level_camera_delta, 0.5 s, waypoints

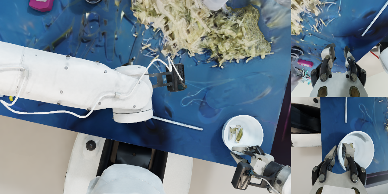R 311 805 -205, -59 75 31, 22 -22 95, 15. L 10 747 2, 9 99 8, 12 7 -99, 26. Camera 855, 4 100 -4, 100 -4 0

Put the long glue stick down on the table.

R500505497499499500520 L499496504500498499501
